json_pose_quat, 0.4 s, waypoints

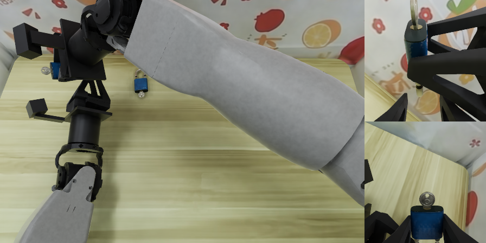R 548 191 155, 3 74 -67, 92 25 31, 34. L 557 147 118, 98 2 18, -13 -62 78, 36. Camera 242 -56 561, 44 2 -90, 3 -100 -1
{"right": {"position": [0.548, 0.191, 0.155], "rotation": [0.209, -0.507, -0.762, -0.346], "gripper": 0.034}, "left": {"position": [0.557, 0.147, 0.118], "rotation": [0.331, 0.572, 0.287, 0.693], "gripper": 0.036}}

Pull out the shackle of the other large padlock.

{"right": {"position": [0.568, 0.132, 0.132], "rotation": [0.169, -0.362, -0.883, -0.246], "gripper": 0.000}, "left": {"position": [0.502, 0.146, 0.110], "rotation": [0.338, 0.578, 0.283, 0.686], "gripper": 0.038}}
